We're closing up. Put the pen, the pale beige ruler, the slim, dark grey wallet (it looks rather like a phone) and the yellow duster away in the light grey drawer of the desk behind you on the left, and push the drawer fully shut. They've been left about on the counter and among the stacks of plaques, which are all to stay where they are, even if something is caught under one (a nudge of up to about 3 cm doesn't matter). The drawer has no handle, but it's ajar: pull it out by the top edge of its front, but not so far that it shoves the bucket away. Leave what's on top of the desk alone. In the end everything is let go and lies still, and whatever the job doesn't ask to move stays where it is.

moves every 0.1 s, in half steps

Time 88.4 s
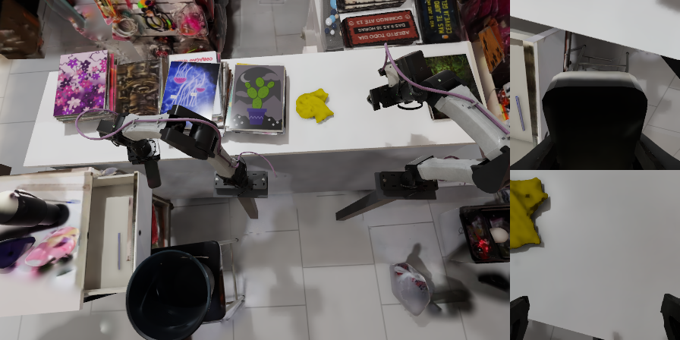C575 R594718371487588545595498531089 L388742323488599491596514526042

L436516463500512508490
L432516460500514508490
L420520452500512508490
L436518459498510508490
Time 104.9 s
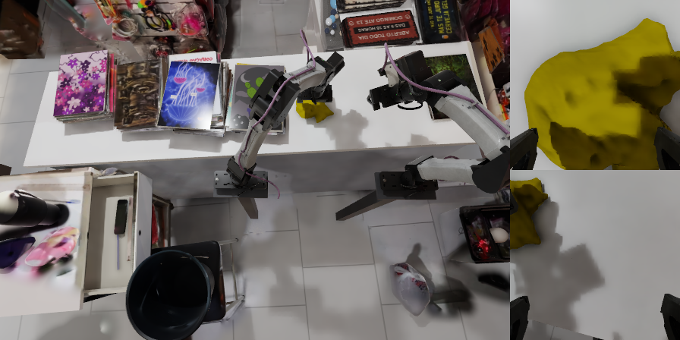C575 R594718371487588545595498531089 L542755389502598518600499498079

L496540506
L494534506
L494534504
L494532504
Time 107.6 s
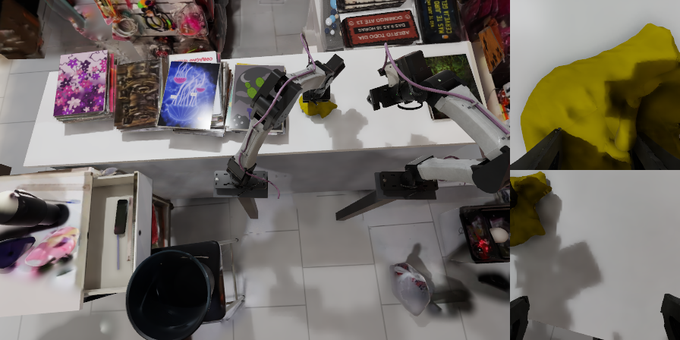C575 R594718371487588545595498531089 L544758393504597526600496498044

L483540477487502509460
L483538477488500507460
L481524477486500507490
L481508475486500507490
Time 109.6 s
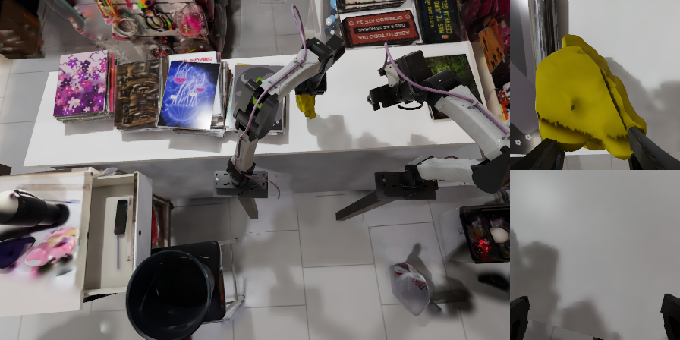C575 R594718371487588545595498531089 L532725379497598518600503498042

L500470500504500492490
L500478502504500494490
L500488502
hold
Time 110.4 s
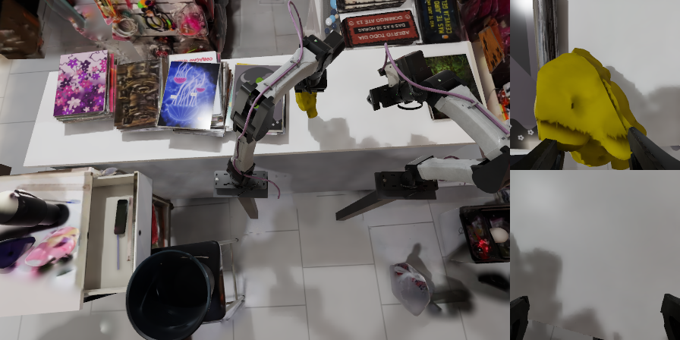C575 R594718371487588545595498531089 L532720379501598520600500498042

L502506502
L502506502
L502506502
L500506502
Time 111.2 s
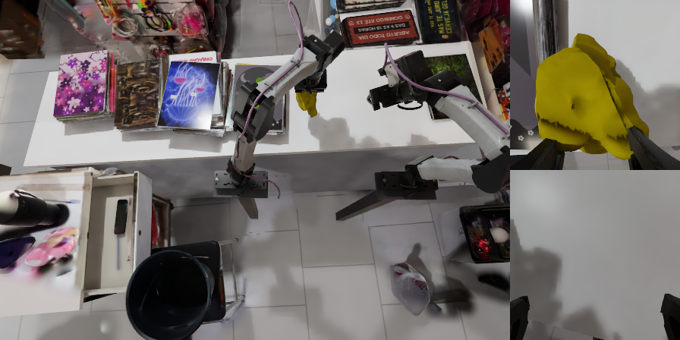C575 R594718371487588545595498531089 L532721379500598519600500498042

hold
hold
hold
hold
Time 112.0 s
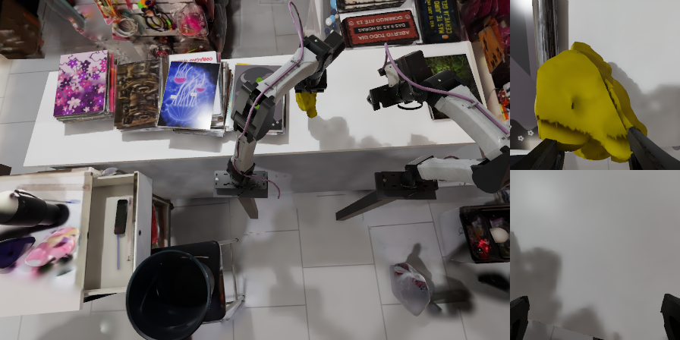C575 R594718371487588545595498531089 L532721379500598519600500498042

hold
hold
hold
hold
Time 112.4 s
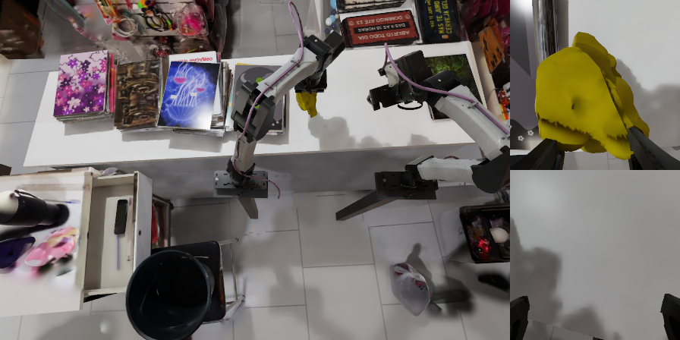C575 R594718371487588545595498531089 L532721379500598519600500498042

hold
hold
hold
hold
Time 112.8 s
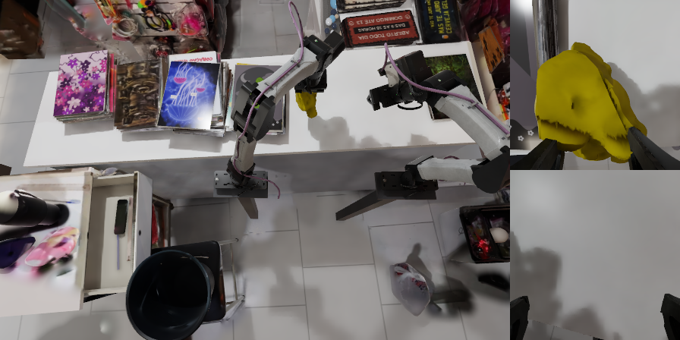C575 R594718371487588545595498531089 L532721379500598519600500498042

hold
hold
hold
hold
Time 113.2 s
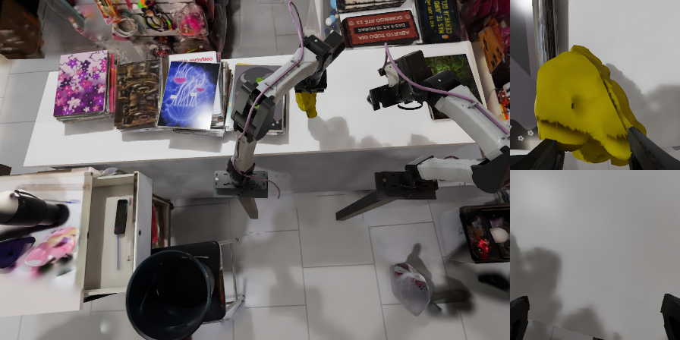C575 R594718371487588545595498531089 L532721379500598519600500498042

hold
hold
hold
hold
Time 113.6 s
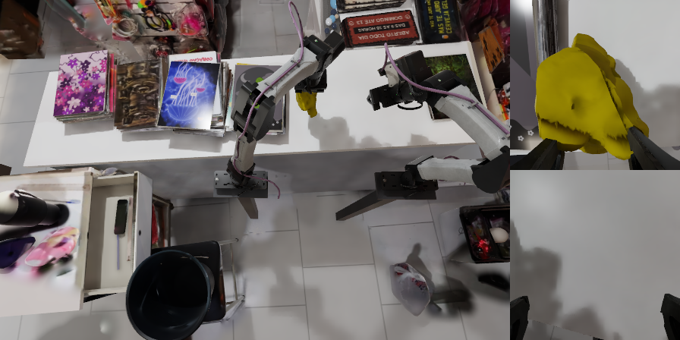C575 R594718371487588545595498531089 L532721379500598519600500498042

hold
hold
hold
hold
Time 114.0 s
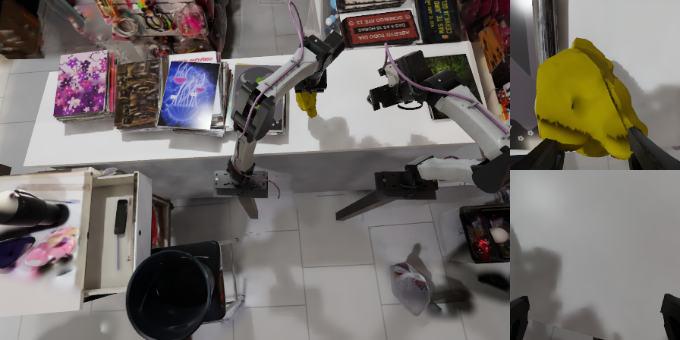C575 R594718371487588545595498531089 L532721379500598519600500498042

hold
hold
hold
hold
L470496496
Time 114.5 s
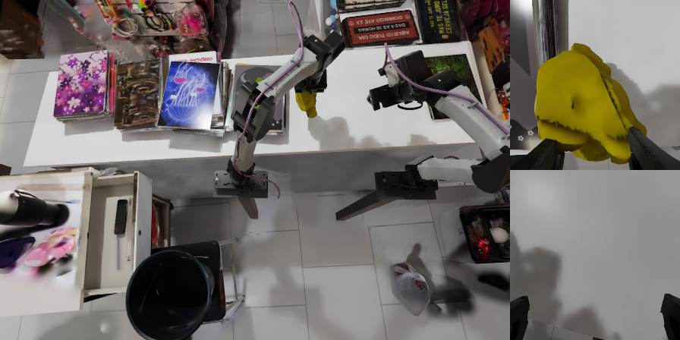C575 R594718371487588545595498531089 L531721379500598519600500498042

L440492491
L415486486500500502490
L431478486
L437474487
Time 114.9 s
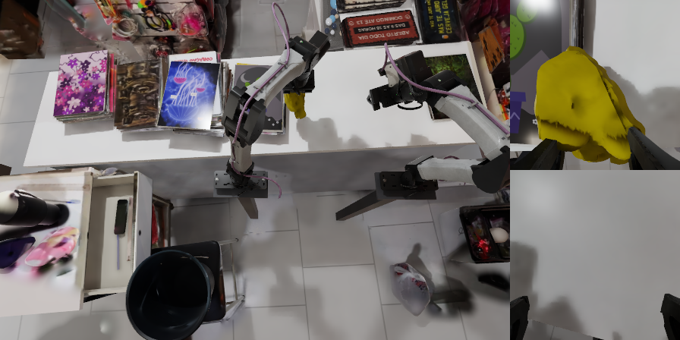C575 R594718371487588545595498531089 L521720379499598519600501501042

L431482482500504500490
L413486479
L431486482
L433484479498506502490
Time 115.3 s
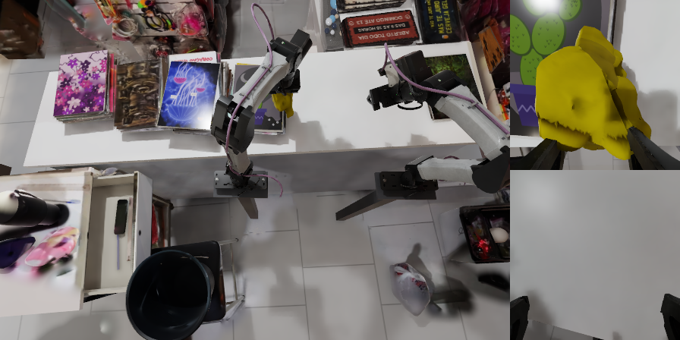C575 R594718371487588545595498531089 L509718378498598520600502503042

L431486476498508502490
L415490474496506504490
L431490474496504502490
L435490475498506502490
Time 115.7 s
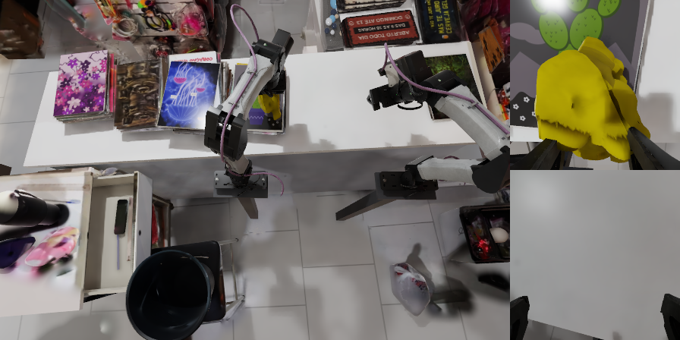C575 R594718371487588545595498531089 L497716376496598520600504503042

L431492474496508500490
L417494474496506502490
L435494477496506500490
L439494475496508500490
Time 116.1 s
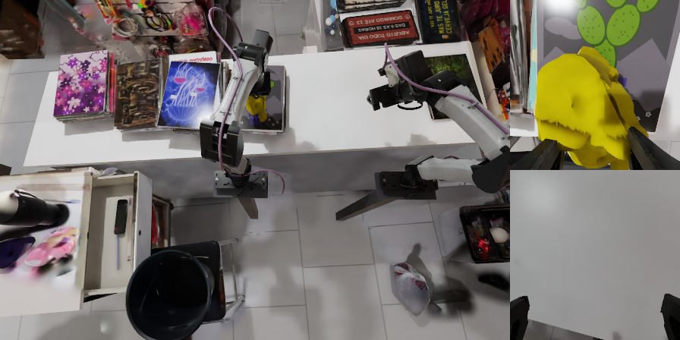C575 R594718371487588545595498531089 L484715374494598520600505504042

L435498475496510500490
L419498474496508502490
L441496475498508500490
L443496475498510500490
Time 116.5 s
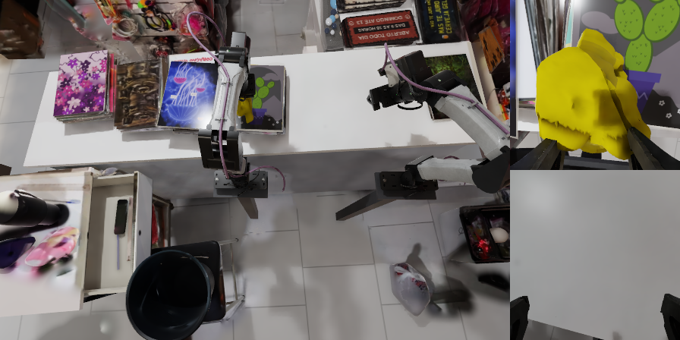C575 R594718371487588545595498531089 L472714372493598519600506505042

L439498475498510500490
L423500474496508500490
L443498477498510500490
L447500475498512498490
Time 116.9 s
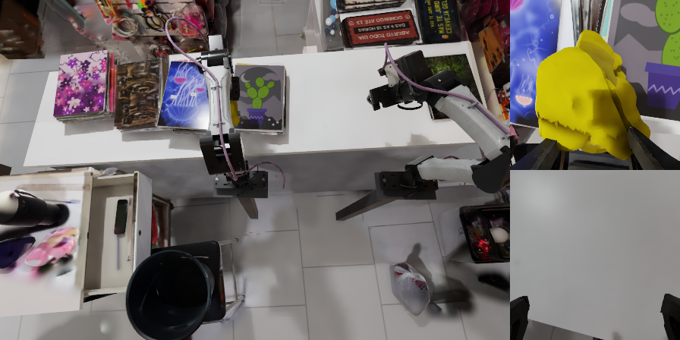C575 R594718371487588545595498531089 L460713369491598518599508507042

L443500473498512498490
L430500468498510498490
L449500475500510498490
L453500472500514498490
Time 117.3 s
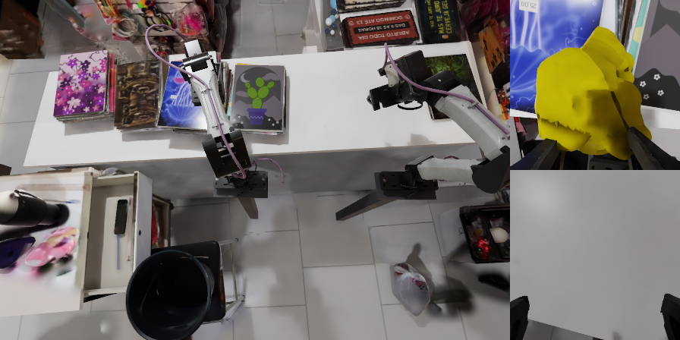C575 R594718371487588545595498531089 L448713365490598517599509507042

L452500467500514498490
L436500459500510498490
L456502468500510498490
L460506466502512498490
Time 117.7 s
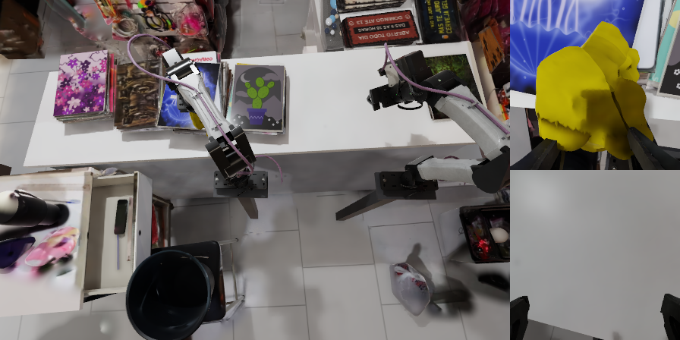C575 R594718371487588545595498531089 L437713359489598516599510508042

L458510462502512498490
L446512453502510498490
L462508468504510498490
L461512472506514500490
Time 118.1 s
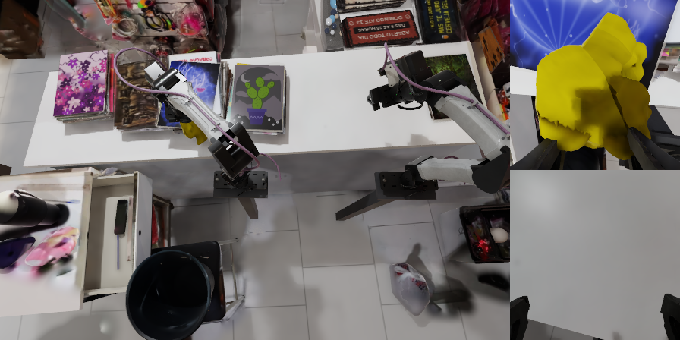C575 R594718371487588545595498531089 L428715351489598514599510508042

L458518470506512500490
L444524459504510500490
L457518472506510500490
L457524476506512500490
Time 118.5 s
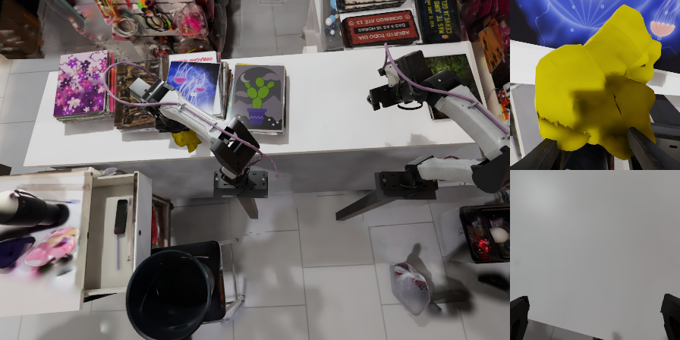C575 R594718371487588545595498531089 L420718344488598513599512508042

L453528474506512498490
L442534463504510498490
L455528476504510500490
L455528476506512500490
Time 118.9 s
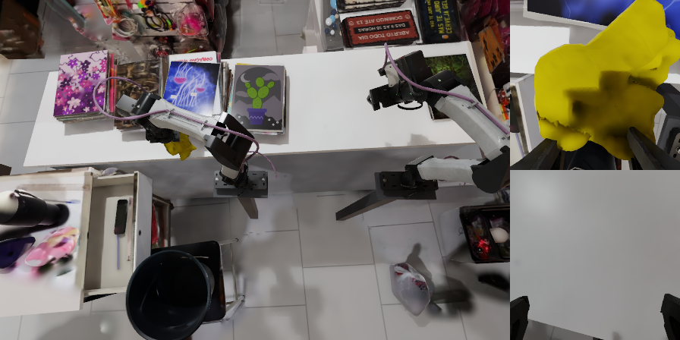C575 R594718371487588545595498531089 L412722337488599512599511509042

L451526471508510502490
L440532461506508500490
L453526474506508500490
L453526478506510502490
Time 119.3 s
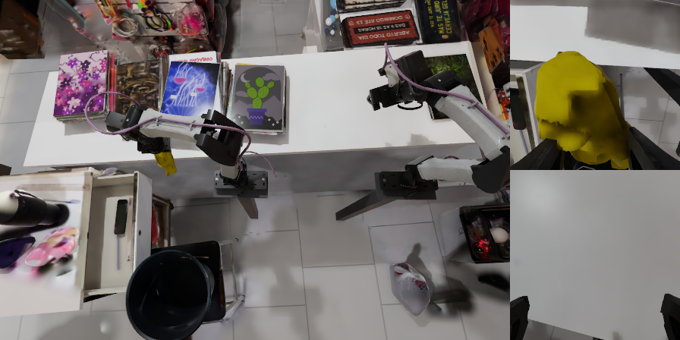C575 R594718371487588545595498531089 L403726329488599511599511508042

L447522475508510504490
L436526465508508504490
L445520475508508504490
L439514477510508507490
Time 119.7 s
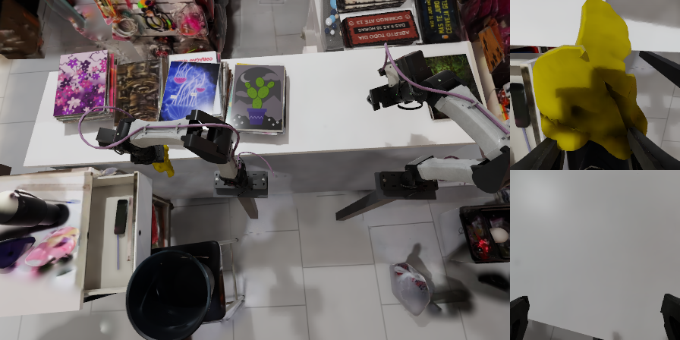C575 R594718371487588545595498531089 L396732322488599511599511507042

L433510477510508509490
L424514466508506508490
L439514475508506506490
L441514475508506506490
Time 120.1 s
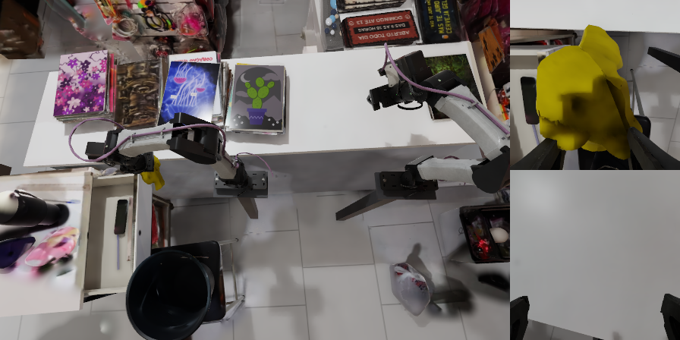C575 R594718371487588545595498531089 L386735315487599511599512508042

L437514473508506506490
L426518462508506506490
L441516473508506506490
L443516473508506506490
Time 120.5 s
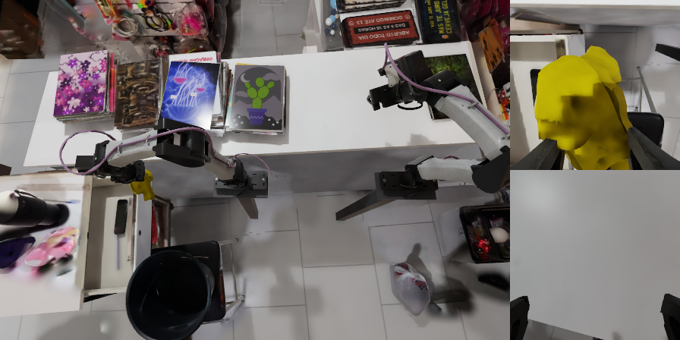C575 R594718371487588545595498531089 L377739308486598511599514508042

L441516473508506506490
L426520462508504506490
L443518471508504504490
L445518471508504504490
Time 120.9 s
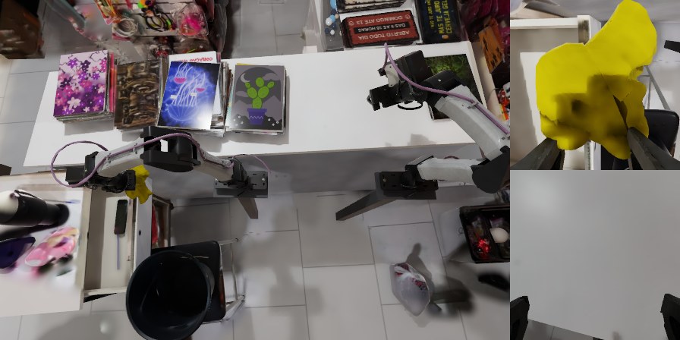C575 R594718371487588545595498531089 L368743301484598511599515508042

L443518471508506504490
L430520462508504504490
L447520471508504502490
L453524472508504502490
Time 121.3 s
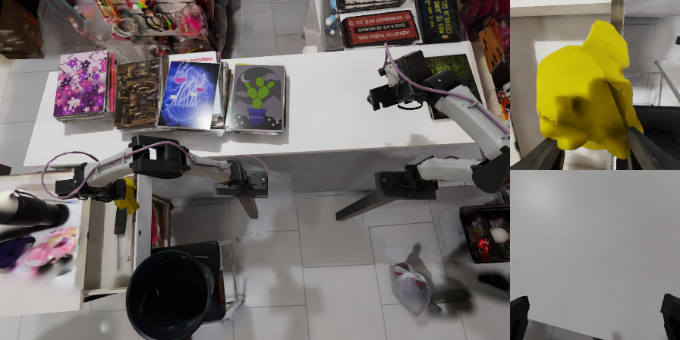C575 R594718371487588545595498531089 L358746294482598510598518508042

L451524471508504500490
L438526463508504502490
L453524472508504500490
L463534476508504498490
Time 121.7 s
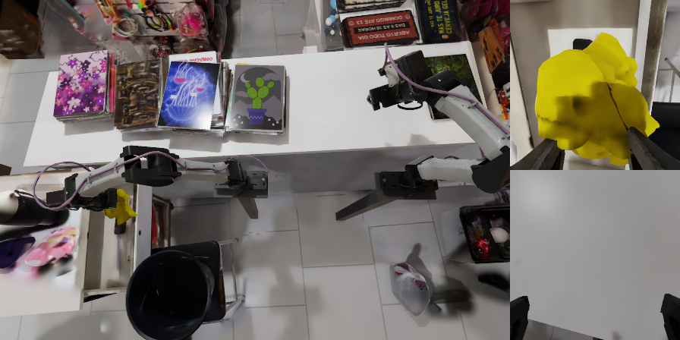C575 R594718371487588545595498531089 L349749287480597509598520508042

L465542478510504499490
L455548476510504501490
L461568478510502499490
L471580482508502498490
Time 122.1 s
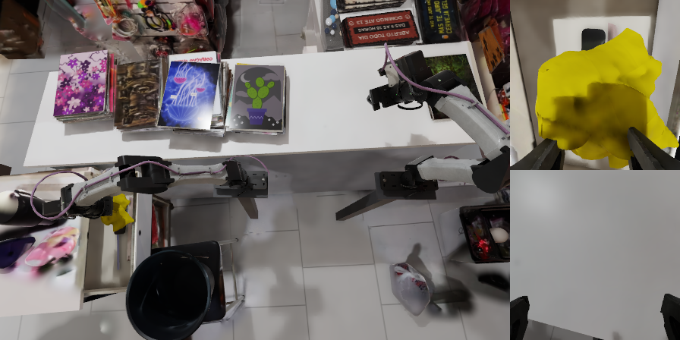C575 R594718371487588545595498531089 L343757281480597510598520508042

L474582491508504498490
L476586497508504500490
L472586497508504504490
L474590497508502504490
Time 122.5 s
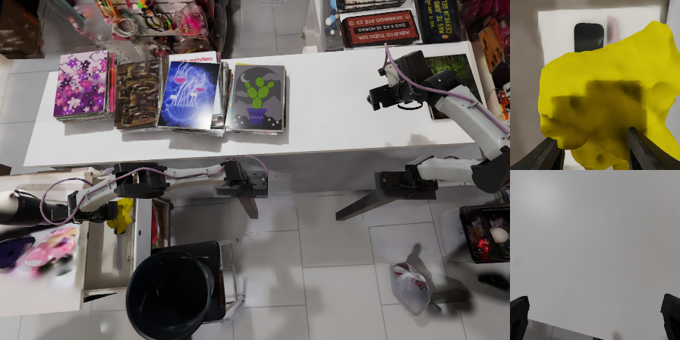C575 R594718371487588545595498531089 L341769280482598510598517508042

L478568499508502504490
L478570499508502506490
L476572499508502506490
L472576499508502506490
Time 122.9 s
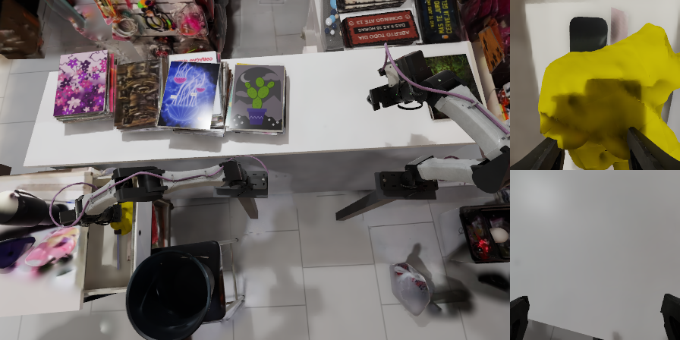C575 R594718371487588545595498531089 L339781279482598510598518508042

L476584501508502504490
L480582503508502504490
L484562505508502502490
L486544505508502504490
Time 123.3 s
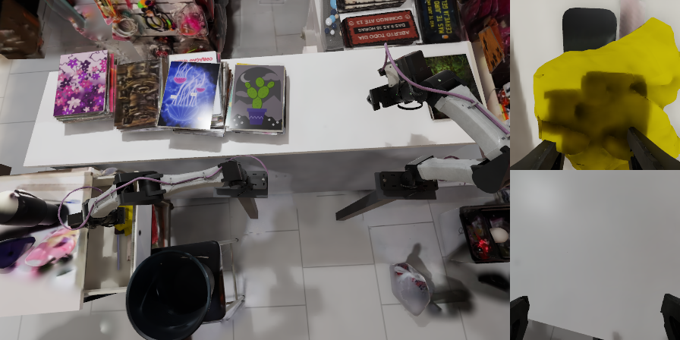C575 R594718371487588545595498531089 L336793278481598510598518508041

L490526505506502502530
L498518506506502500530
L502518508508502500527
L504516508508502498500
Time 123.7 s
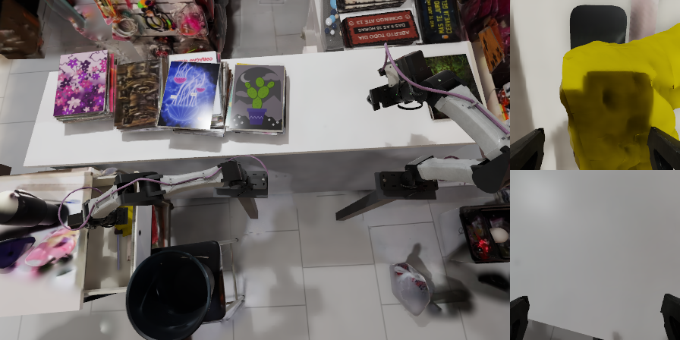C575 R594718371487588545595498531089 L334794278479597510598520508070

L506516508508502498500
L506516508508502498500
L506514508506502498500
L517468511
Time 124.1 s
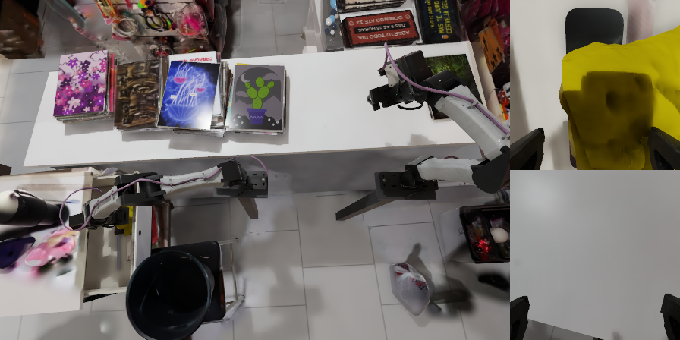C575 R594718371487588545595498531089 L335796278480597512598519508070

L529422514504502504500
L543380516502502506500
L531334514499500516500
L496352504497500522500
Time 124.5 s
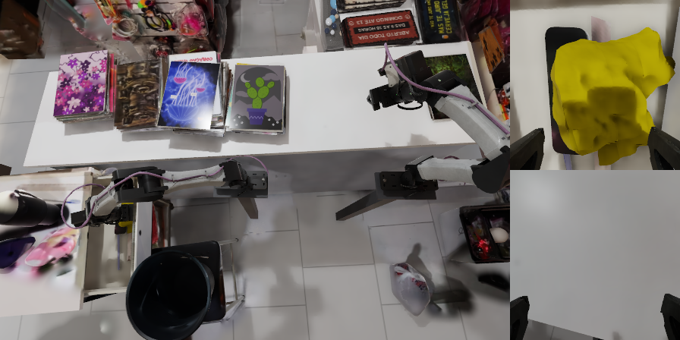C575 R594718371487588545595498531089 L343784281481597514598518508070

L512362509497500518500
L527378513497500514500
L537416516500500506500
L514432509500500508500
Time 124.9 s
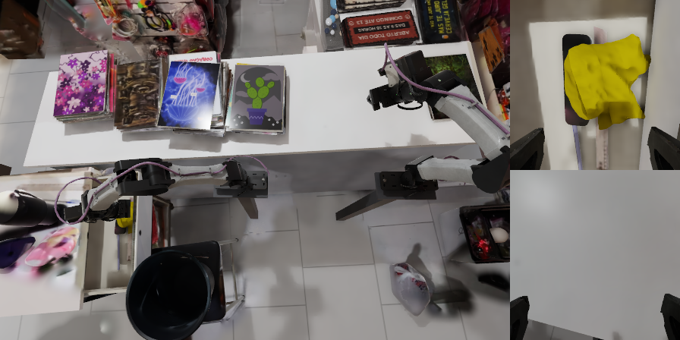C575 R594718371487588545595498531089 L347770283477596514597522507070

L496452502497500510500
L498470504
L500472502
L498472502
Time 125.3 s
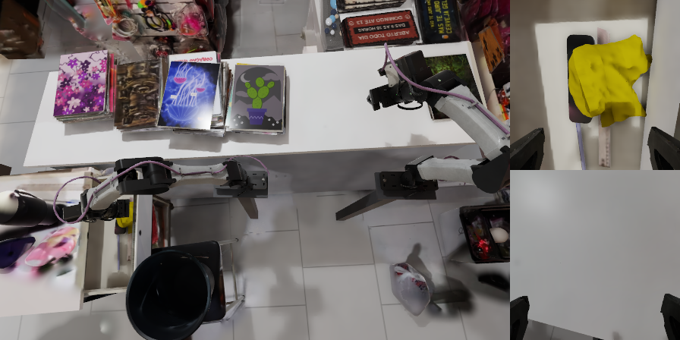C575 R594718371487588545595498531089 L347769283476596514597523507070

L496472502
L494474502
L496484502
hold
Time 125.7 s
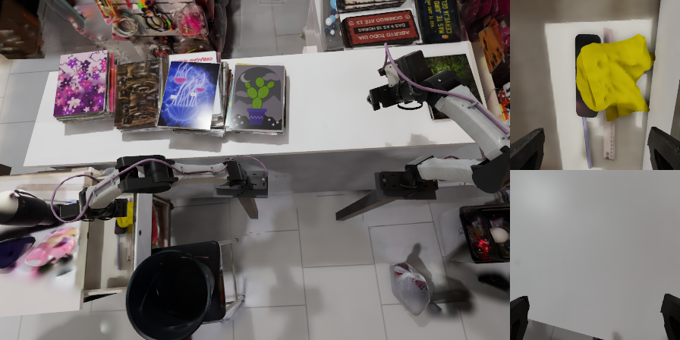C575 R594718371487588545595498531089 L346765283473595513596526507070

L502506500
L502508500
L502506498
L502506498
L502506500
L500506500
L500504500
L500504498
L500504498
L528506507500498506460
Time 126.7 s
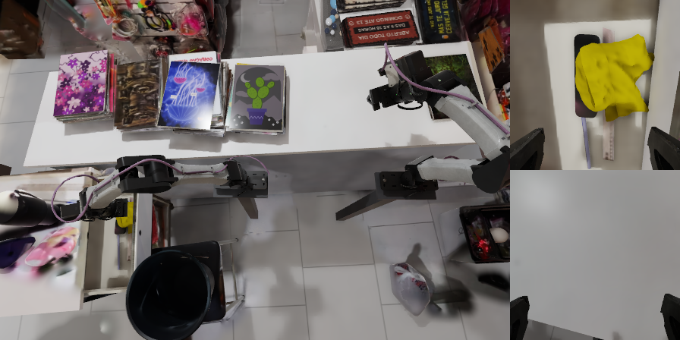C575 R594718371487588545595498531089 L347765283473595513596526507061

L557508515499498514460
L577502522499500520460
L559484519496500532468
L533474516496500544478
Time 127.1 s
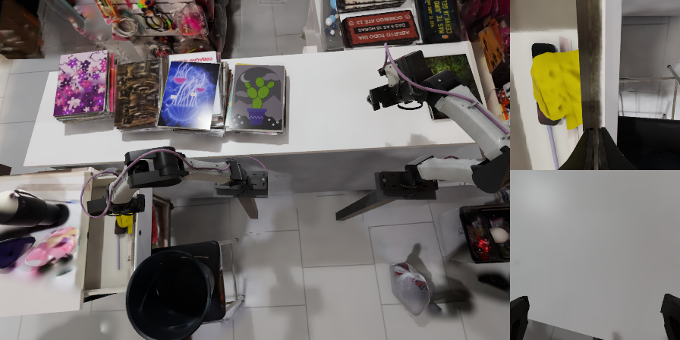C575 R594718371487588545595498531089 L365770288472595513596527507001

L521480513496500544500
L517504513498500542500
L511524513498500542500
L496516506498500534500
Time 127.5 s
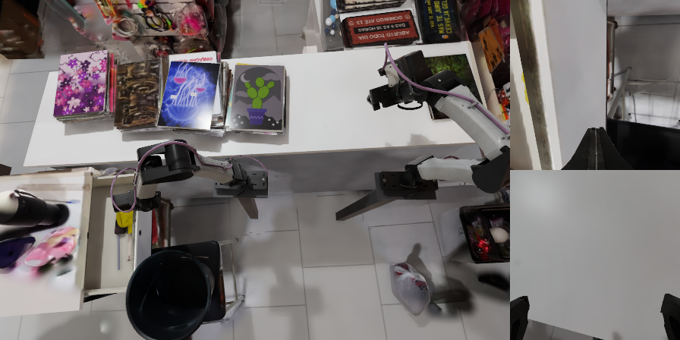C575 R594718371487588545595498531089 L375775291461591512592539507000

L470520502498500532500
L440522497498500534500
L428532500500500530500
L431544508503500518500
